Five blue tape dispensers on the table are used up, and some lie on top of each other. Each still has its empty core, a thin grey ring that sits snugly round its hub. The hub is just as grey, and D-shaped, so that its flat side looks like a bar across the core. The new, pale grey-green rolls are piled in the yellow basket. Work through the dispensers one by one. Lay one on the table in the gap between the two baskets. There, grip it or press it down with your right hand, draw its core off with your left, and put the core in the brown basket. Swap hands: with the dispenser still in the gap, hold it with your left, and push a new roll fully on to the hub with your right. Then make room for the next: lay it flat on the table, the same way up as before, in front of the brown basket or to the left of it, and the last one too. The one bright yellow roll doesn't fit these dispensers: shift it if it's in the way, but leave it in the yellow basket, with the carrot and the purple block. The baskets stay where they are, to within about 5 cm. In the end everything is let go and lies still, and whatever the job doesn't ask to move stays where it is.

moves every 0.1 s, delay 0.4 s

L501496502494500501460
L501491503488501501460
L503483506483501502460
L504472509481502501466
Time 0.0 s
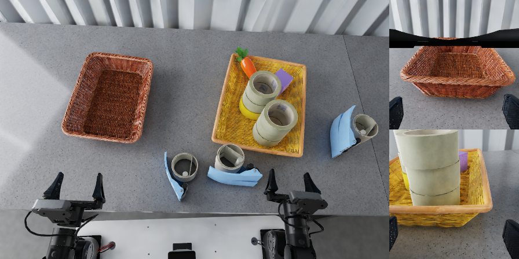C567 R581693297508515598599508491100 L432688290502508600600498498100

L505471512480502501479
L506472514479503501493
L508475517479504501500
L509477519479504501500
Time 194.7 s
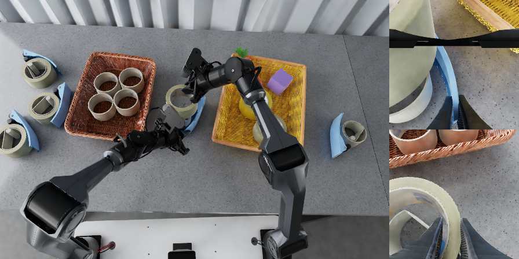C567 R501690363438576520535504594016 L505708333557565550568497426005

R499476505508502505490
R499481504508502504490
R500487504507502503490
R501492503506501502490
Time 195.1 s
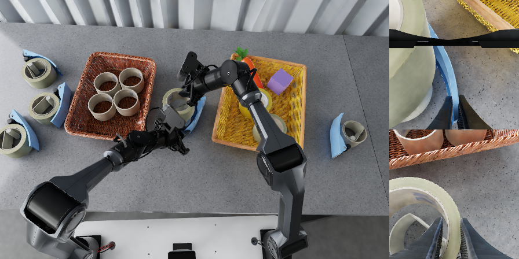C567 R499691362438576519534504594016 L505708333557565550568497426005

R500492503505501503490
R500492503505501503490
R500491503505501503490
R501488504506501502490
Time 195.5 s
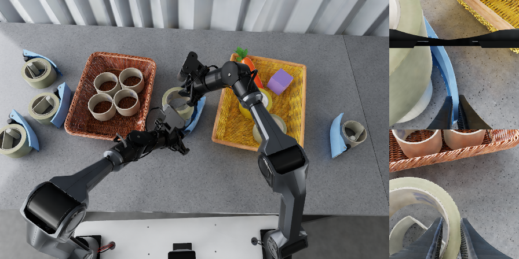C567 R499691362437574521534502594016 L505708333557565550568497426005

R501485504506502502490
R501483504505502502490
R501483503505502503490
R501483503505501502490
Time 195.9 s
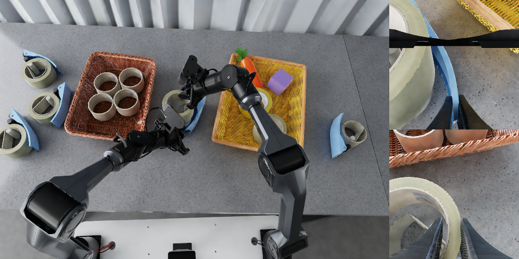C567 R499694362436574521534503594016 L505708333557565550568497426005

R500483503505501502490
R500486503504501502490
R500491503503501502490
R500495503
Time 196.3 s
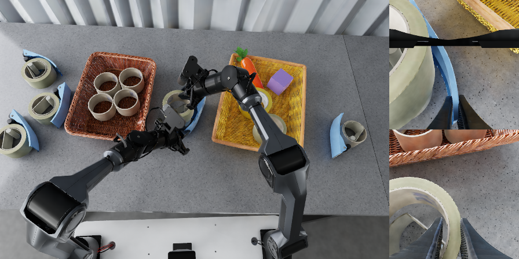C567 R499694362436574522534502594016 L505708333557565550568497426005

R501499502
hold
hold
hold
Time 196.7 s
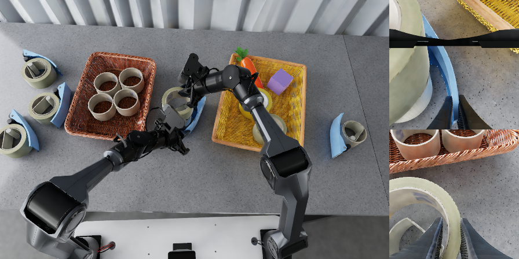C567 R499690362435572525535499594016 L505708333557565550568497426005

hold
hold
hold
R502500497499500499490
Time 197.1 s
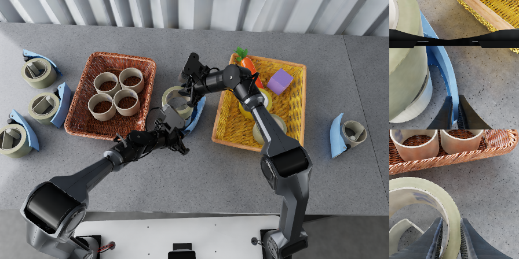C567 R499690363435571525535499594016 L505708333557565550568497426005

R503500495
R505500493498500498490
R505500493
R505501493
R505502492
R504502494
R503502496
R502501498
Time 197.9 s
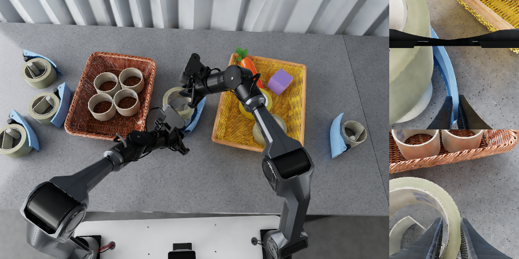C567 R500689361435572525535499593016 L505708333557565550568497426005

R501502499
R501501499
hold
hold
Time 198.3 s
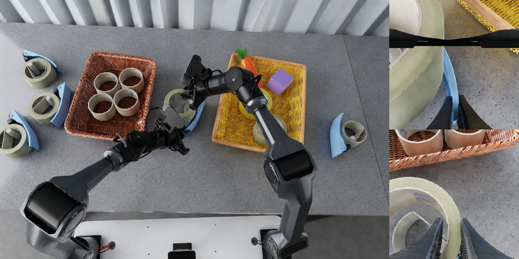C567 R501690360435572525536500593016 L505708333557565550568497426005

hold
hold
hold
hold
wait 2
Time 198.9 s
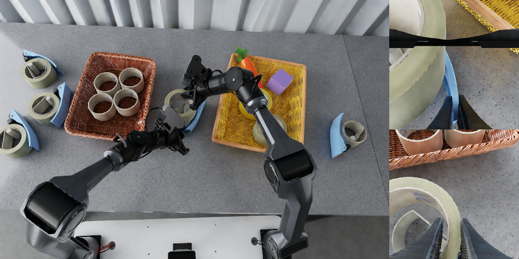C567 R501690360436573525535500594016 L505708333557565550568497426005

hold
R499504499
R498508498
R498512499
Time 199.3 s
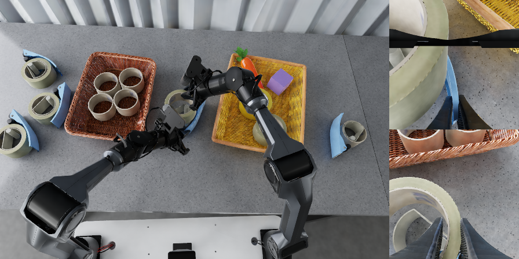C567 R501690360436573524535500594016 L505708333557565550568497426005

R497513500
R497513500
R496513500
R497513501
R497516501
R498517500
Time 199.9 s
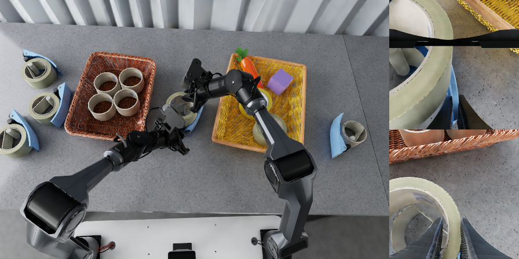C567 R502694359437573524535500594016 L505708333557565550568497426005

R498516500
R498516501
R498517502
R498517502
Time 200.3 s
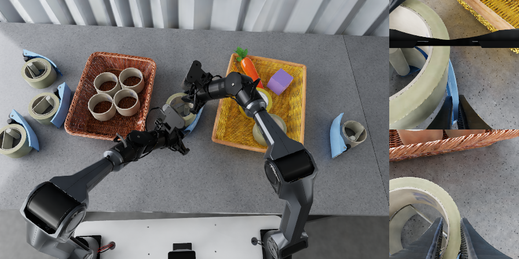C567 R501695360436572525535498594016 L505708333557565550568497426005

R499517503
R499514502
R499511501
R500509501
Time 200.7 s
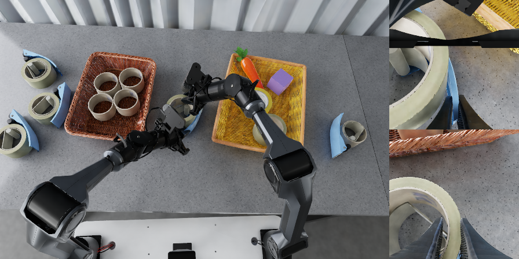C567 R501698360436573525535498594016 L505708333557565550567497426005

R499508501
R499508501
R500507500
R500504500
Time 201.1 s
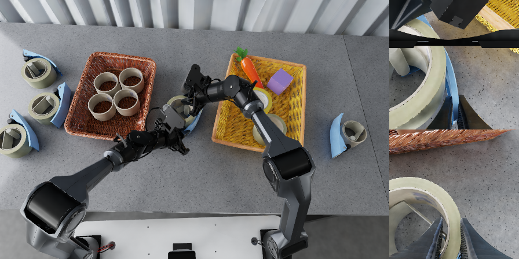C567 R501700360436572525534498594016 L505708333557565550567497426005

hold
hold
hold
hold
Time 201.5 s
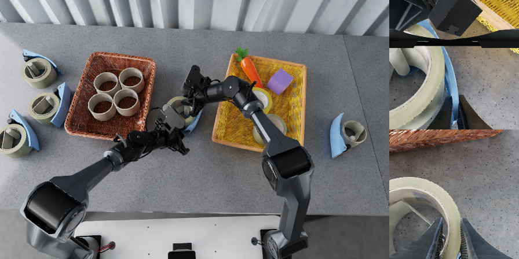C567 R501702360436573524535500594016 L505708333557565550567497426005

R500499500500500500514
hold
hold
R500500500500500499492
R500500500500500499491
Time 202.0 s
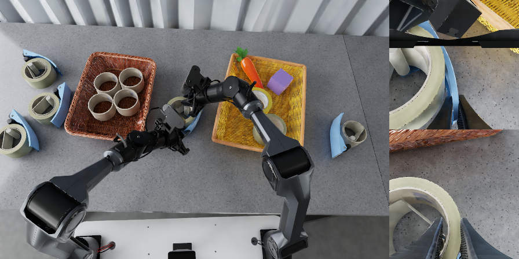C567 R501702360436573524535500594017 L505708333557565550567497426005

R500500500500500499495
hold
hold
hold
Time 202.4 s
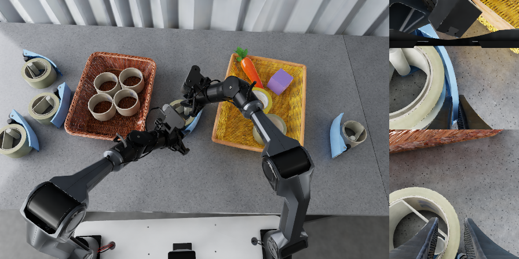C567 R501701360435572524536500593020 L505708333557565550568496426005

R500494501
R500487502
R501491506
R503500509499499500500
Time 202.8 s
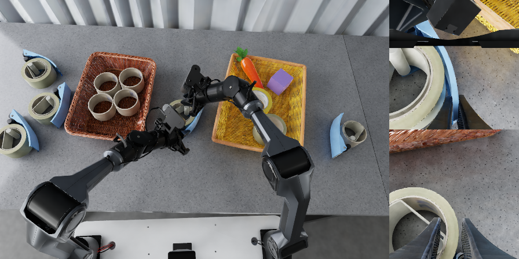C567 R501702361436573525536500593020 L505708333557565550568496426005

R503517508
R504529504
R502531502
R501530501
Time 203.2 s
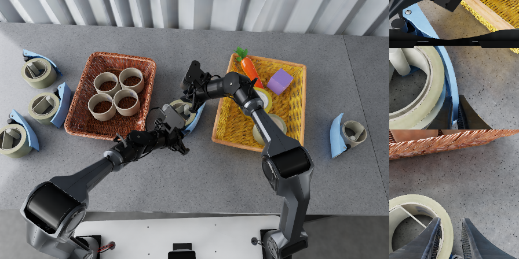C567 R501697362436572526535498594020 L505708333557565550568496426005

R501520501
R502517499
R502511497
R503506496497499498500
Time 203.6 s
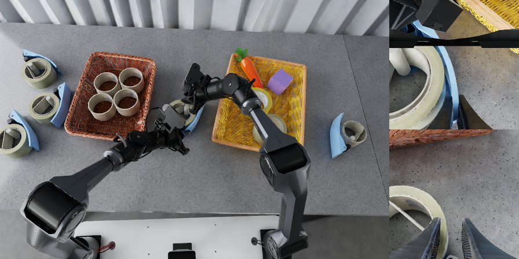C567 R501704364435572525535498594020 L504708333557565550568496427005

R508496494497500498500
R513487492497499498500
R519481490
R523476490
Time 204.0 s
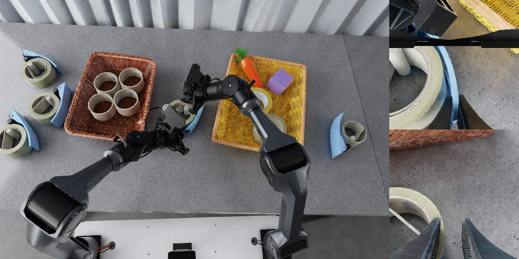C567 R501704365435571526535497594020 L504708333557565550568496427005

R516481493
R509490494
R503499495
R501502496
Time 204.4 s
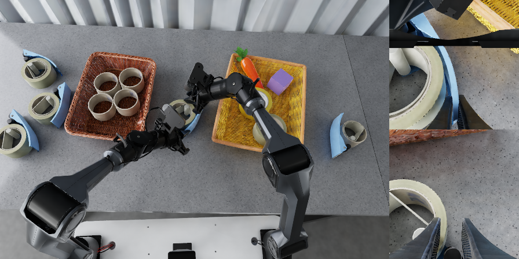C567 R505701363436573524535499594020 L504708333557565550568496427005

R501502496
R502502496
R501501497
R501501498
